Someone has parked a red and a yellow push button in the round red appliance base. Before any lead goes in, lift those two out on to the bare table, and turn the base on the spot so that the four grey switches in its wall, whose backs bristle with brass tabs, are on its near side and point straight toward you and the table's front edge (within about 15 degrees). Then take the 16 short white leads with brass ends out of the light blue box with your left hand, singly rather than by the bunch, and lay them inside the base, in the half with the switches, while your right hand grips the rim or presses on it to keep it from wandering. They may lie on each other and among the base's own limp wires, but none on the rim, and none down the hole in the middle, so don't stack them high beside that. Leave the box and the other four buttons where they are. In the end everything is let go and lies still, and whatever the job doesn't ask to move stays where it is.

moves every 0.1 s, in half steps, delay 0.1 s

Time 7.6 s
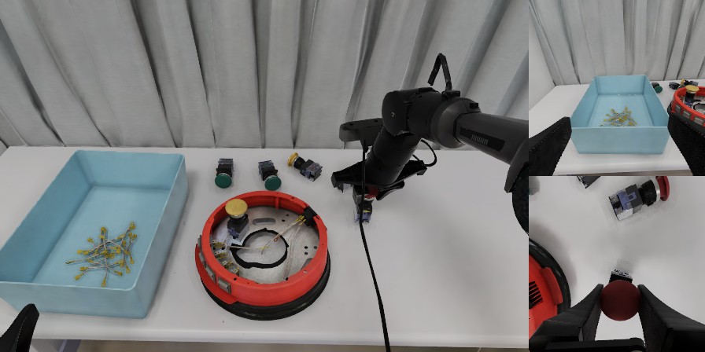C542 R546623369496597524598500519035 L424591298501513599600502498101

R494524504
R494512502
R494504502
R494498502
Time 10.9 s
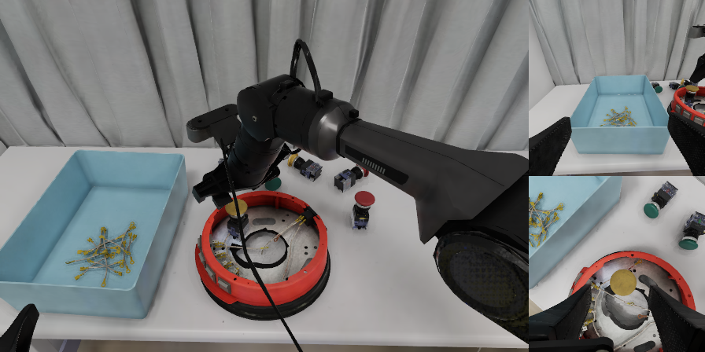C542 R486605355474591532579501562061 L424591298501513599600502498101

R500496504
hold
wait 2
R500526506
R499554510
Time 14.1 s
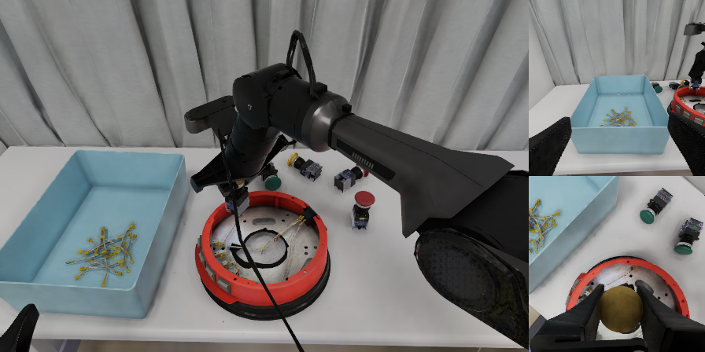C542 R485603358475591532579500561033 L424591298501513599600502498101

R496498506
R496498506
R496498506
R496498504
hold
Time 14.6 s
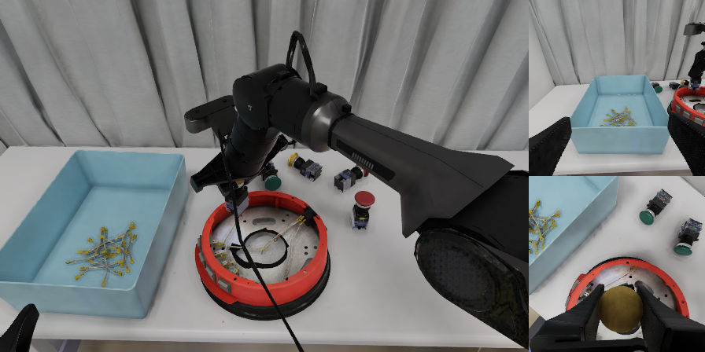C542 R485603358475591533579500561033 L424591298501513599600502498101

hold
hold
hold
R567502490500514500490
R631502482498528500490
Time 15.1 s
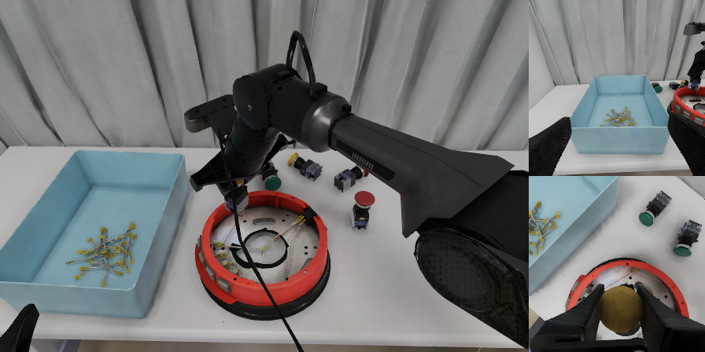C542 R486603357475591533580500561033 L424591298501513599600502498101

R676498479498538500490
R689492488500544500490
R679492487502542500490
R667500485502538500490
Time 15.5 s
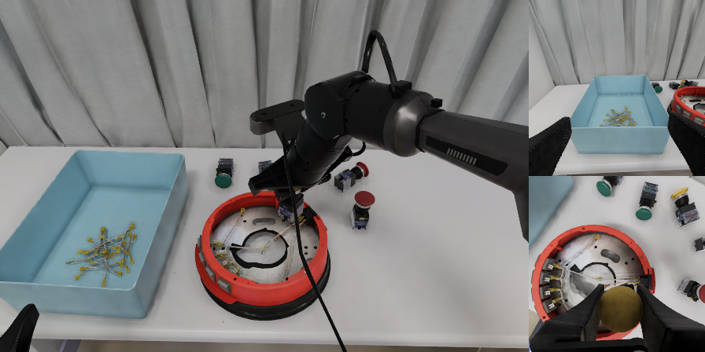C542 R512602354482591537590500544033 L424591298501513599600502498101

R659506482502536500490
R659508482502534500490
R657514482500534500490
R655520482500534500490
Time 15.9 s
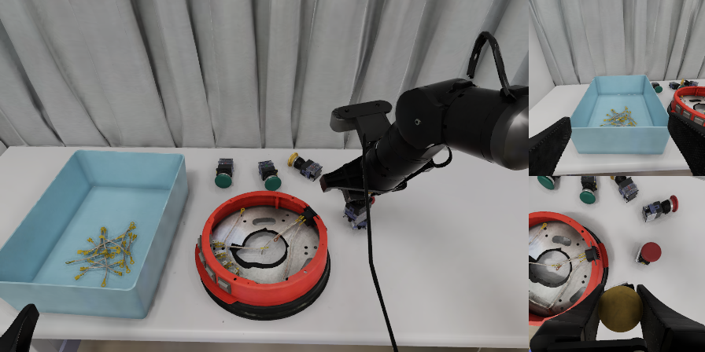C542 R542600350491590543598500521033 L424591298501513599600502498101

R583564491498514500490
R512604499496494500490
R476626502494486500490
R478634503494490500490
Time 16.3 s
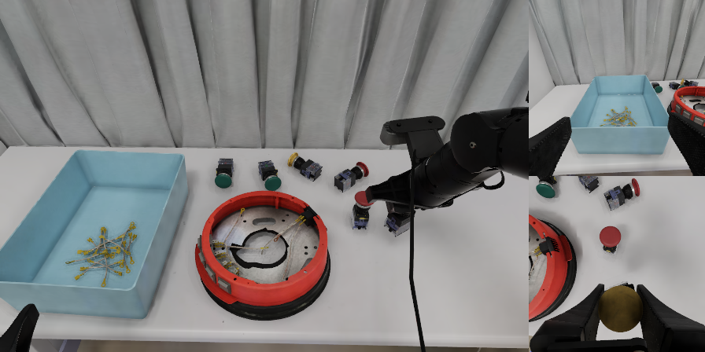C542 R552607349493589545599499516033 L424591298501513599600502498101

R488612499494496500490
R494588500
R496568498
R498558498
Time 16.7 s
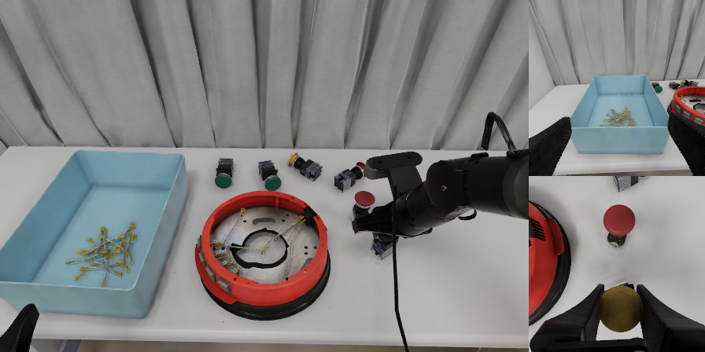C542 R550623350492589544598499520033 L424591298501513599600502498101

R498546494
R498536494494500500490
R499528492494500500490
R499526492494500500490
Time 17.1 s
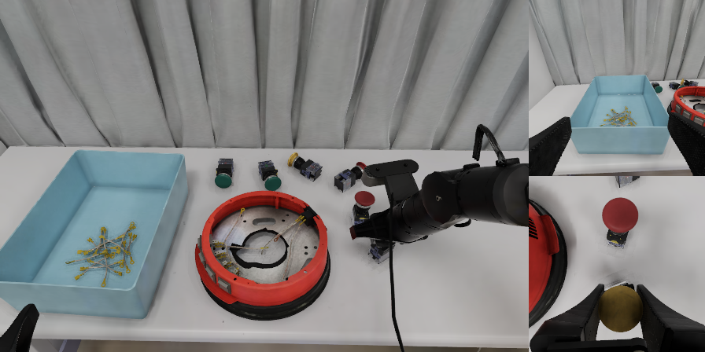C542 R550625350492589545598499520033 L424591298501513599600502498101

R499526492492500499529
R501526492492500499529
R501522492494500500519
R500514494
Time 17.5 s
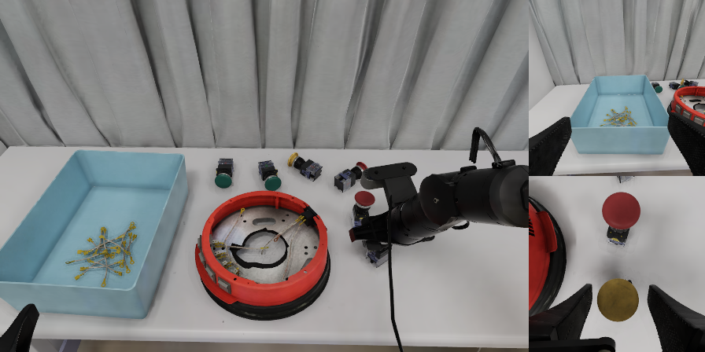C542 R549627350492590543598499520060 L424591298501513599600502498101

R500508496
R500504498
hold
R503430486
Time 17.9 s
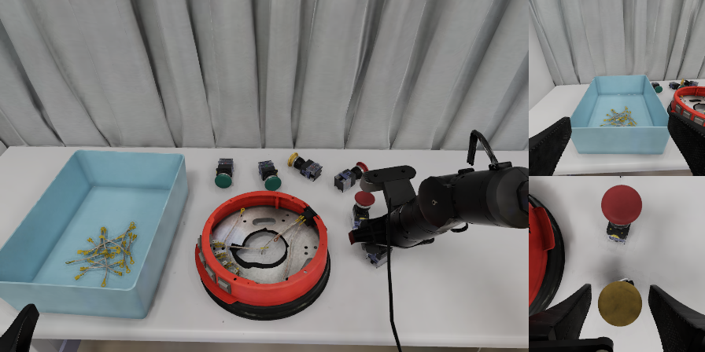C542 R549628349492590542598500519061 L424591298501513599600502498101

R506358476
R460376465490526503500
R434426468488544503500
R391484455478574507500
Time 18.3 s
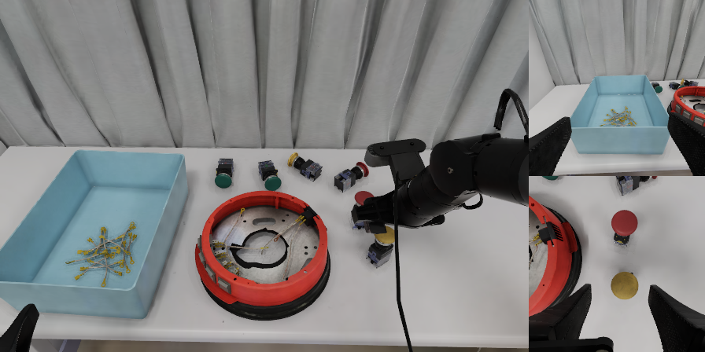C542 R543612345494591540599502511061 L424591298501513599600502498101

R414500462480566503500
R406510464482584499483
R400518466484596493483
R416520469491590489491
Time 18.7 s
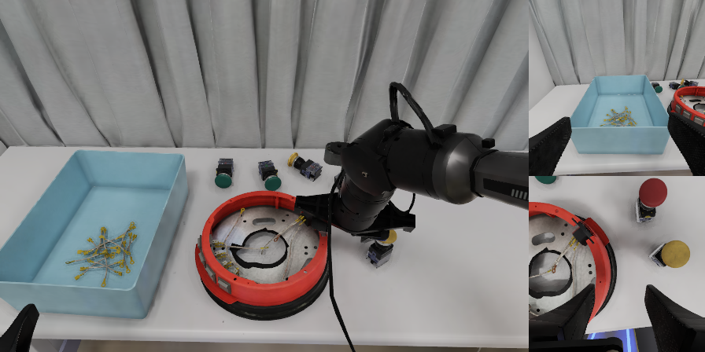C542 R524614340506595529595504468045 L424591298501513599600502498101

R442518472497572486500
R495508488501536484500
R530500500503510486500
R542492505503500486500
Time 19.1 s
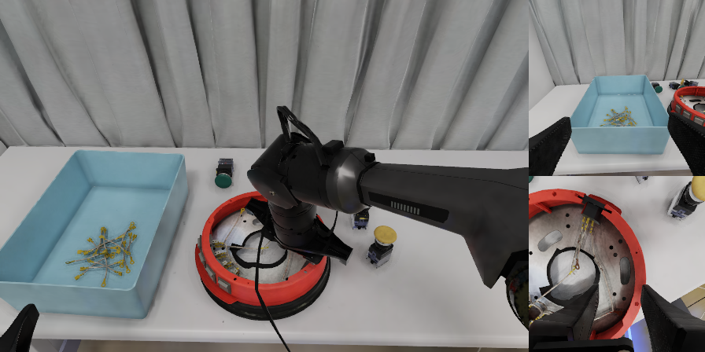C542 R513618337514596525583502444044 L424591298501513599600502498101

R538490504503498486500
R532486506503500488500
R532484504503500488500
R532484502503500488500
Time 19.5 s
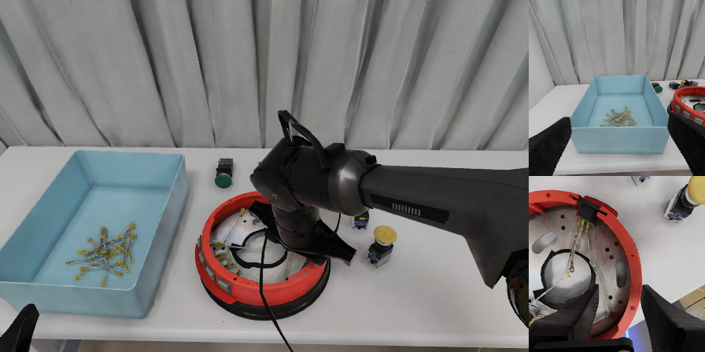C542 R515619337515596525583501444044 L424591298501513599600502498101

R532486502503500490500
R526488502501502492500
R518492501498502494500
R512496499
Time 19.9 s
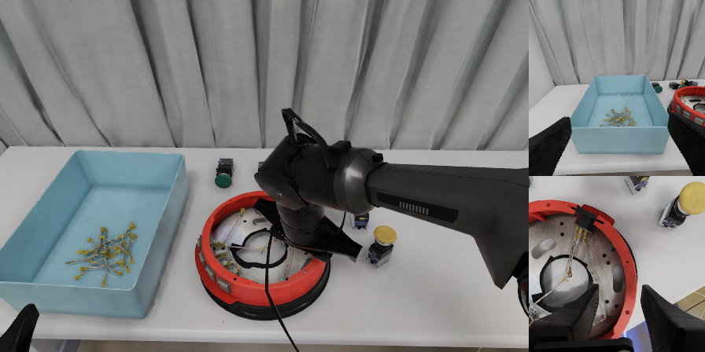C542 R518617337518595526583499445044 L424591298501513599600502498101

R504496500
hold
hold
hold
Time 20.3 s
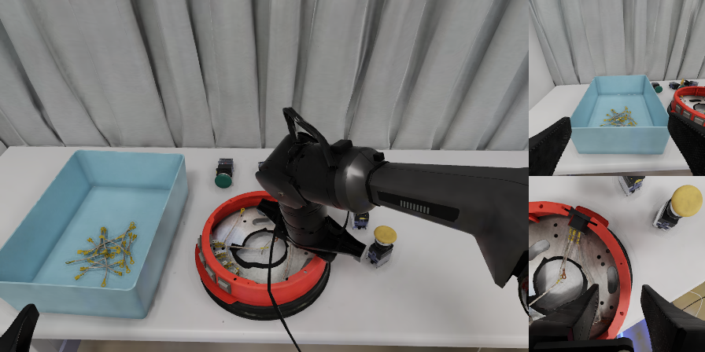C542 R518617337519595526583498445044 L424591298501513599600502498101

hold
hold
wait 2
R512520497
R526538496
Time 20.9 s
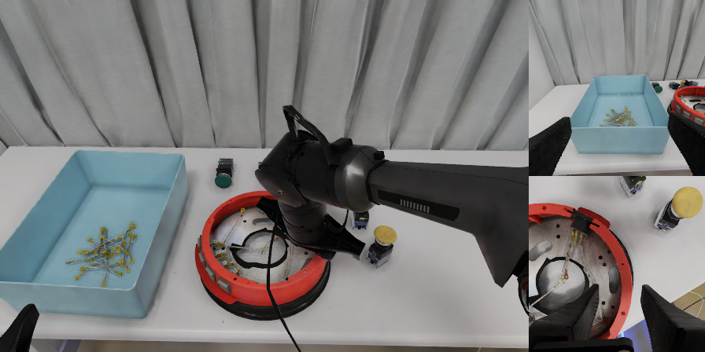C542 R518617337519595526583498444044 L424591298501513599600502498101

R520558497
R504568500
R496562502
R496558498
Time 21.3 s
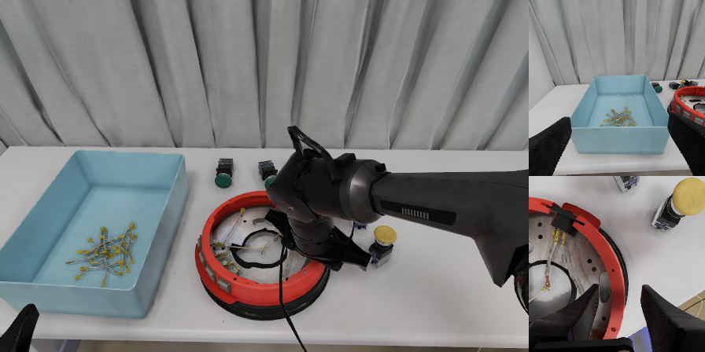C542 R521624337520595526583498445044 L424591298501513599600502498101

R498540496
R498524494
R498508494
R498500494
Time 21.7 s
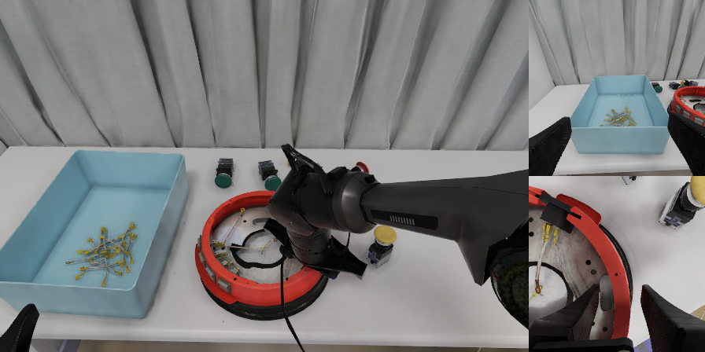C542 R521628338519595526583498445044 L424591298501513599600502498101

R498500494500500500460
R498502494500500500460
R498502494500500500470
R496502496500502502483
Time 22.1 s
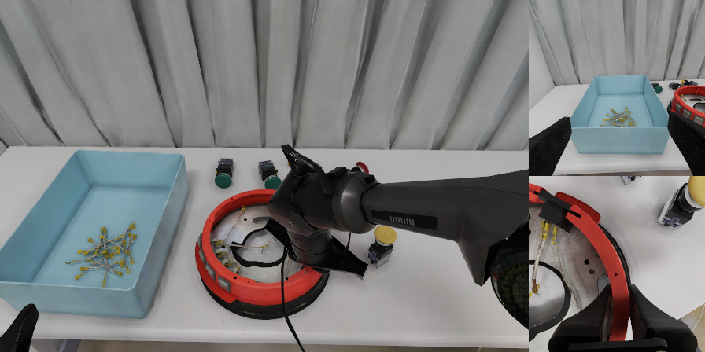C542 R521628337520595526584497445016 L424591298501513599600502498101

R496502496500502502484
R494502496502502502484
R494502498
R496502496
R498502496
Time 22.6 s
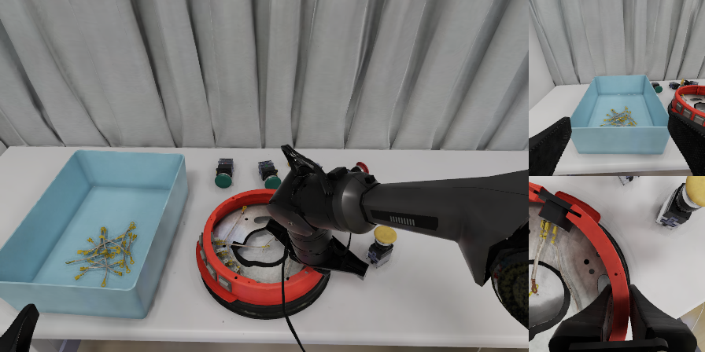C542 R522628337520594526583497445016 L424591298501513599600502498101

R498502498
R496502498
R496502500
R496502500
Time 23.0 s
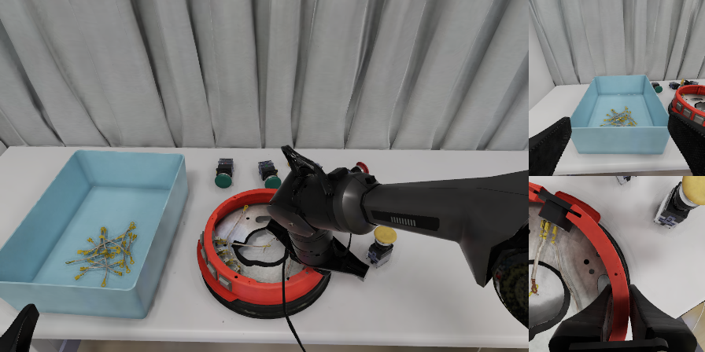C542 R522628337521594526583497444016 L424591298501513599600502498101

R496502500
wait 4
R498486500 L500494504492500499460
R496472500 L498488506484498499460
R498466500 L497476514472498496460
R500462502 L499458522466496494460
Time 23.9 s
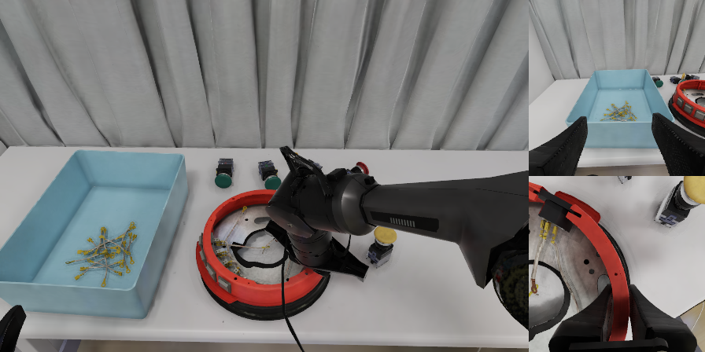C542 R522628336521594525583496445016 L424592298501520598600502499061

R503464514502494502490 L500454532463496490460
R504468524504486504490 L504458538461496487473
R508468537506474506490 L505466544459494483489
R513468549506464506490 L509470549459492481500
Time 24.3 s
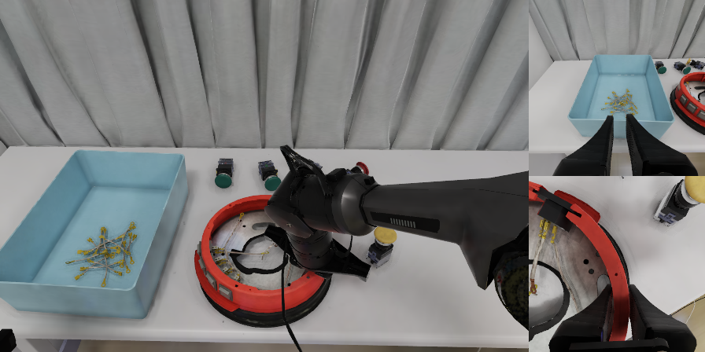C542 R522628336520595524587493452016 L423587304499545590600499501011

R513470555506458506490 L511476553461490479500
R512470557508456506490 L513482555461490479500
R508470559507454508490 L514490557461488481500
R504470558507454508490 L516494557461488481500
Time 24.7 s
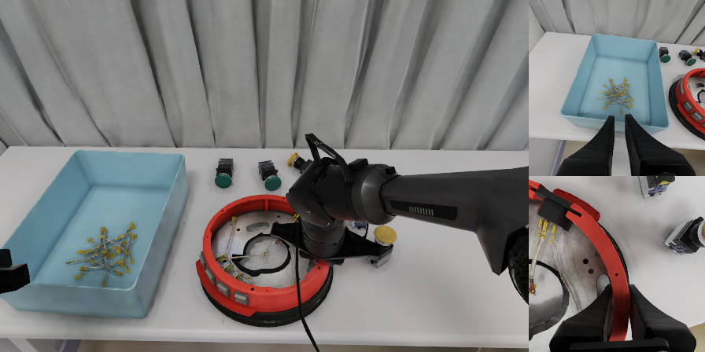C542 R525628342513596526597493475015 L425586313500565576599491508011

R500470560507454508490 L520500557461484479500
R494470562507454508490 L522506558461484479500
R488470563507456510490 L527512554463482480500
R486470565507456510490 L527518552463480480500
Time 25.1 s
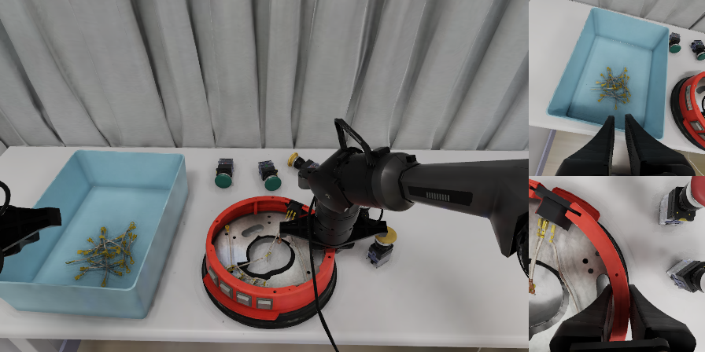C542 R526628346507596527600494499015 L427589322500579562597486518011

R482470565507456510490 L529522548463478482500
R480470565507456512490 L531526546463478482500
R478470563507456512490 L534530540463476484500
R476468561507456512490 L536530534463474484500
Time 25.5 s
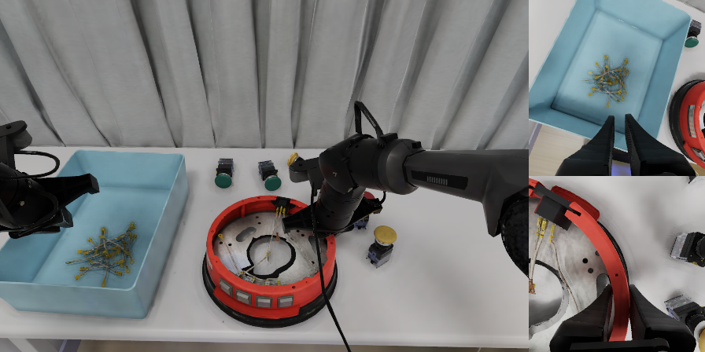C542 R525628353498597526596495526015 L430596332501590544593483533011

R479468551507466512490 L536530526465472488500
R481468541505476510490 L533526518469474490500
R484466531505486510490 L528516508475478490500
R488468525505496512490 L522506499478482493500
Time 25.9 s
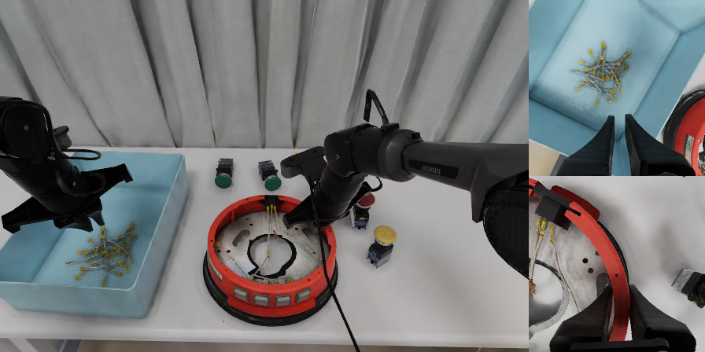C542 R523628359491597525589496546015 L435606340501596527587486548011

R491468519505502512490 L520498493482486495500
R491468517505506512490 L519492491484488495500
R491468517505506512490 L517486487486490495500
R491468517505506512490 L513482485488490495500
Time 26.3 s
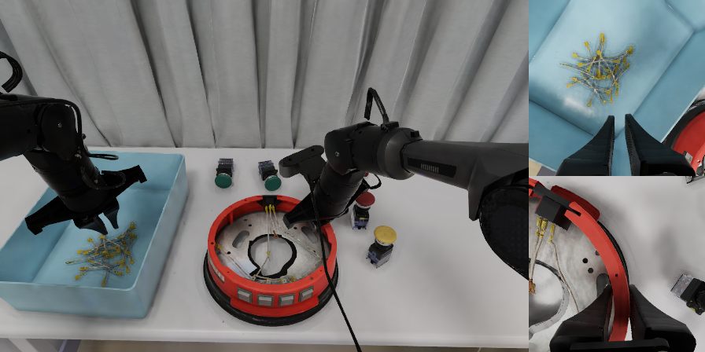C542 R522628359490597524587497549015 L437612343500598518582489556011

R493470516505506510490 L511474481490492495500
R493470514505504508490 L511474481490494497500
R497474512506502504490 L513474481490494497500
R497480508 L513476481490492497500
